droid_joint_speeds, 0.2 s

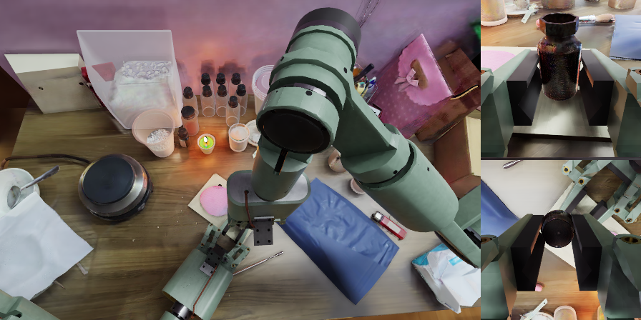R joints 157 -96 -121 -78 45 125 -115, 370 -56 135, 0 -1 -100, -2 100 -1, 19. L joints 37 92 39 -86 34 87 -130, 385 -33 27, 79 -55 -26, -57 -82 0, 24. Camera 268 0 626, 42 -7 -91, -5 -100 5

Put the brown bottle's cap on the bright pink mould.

[0.00, 0.00, 0.04, -0.07, 0.02, 0.09, 0.04, 0.90, 0.00, 0.00, 0.00, 0.00, 0.00, 0.00, 0.00, 0.80]
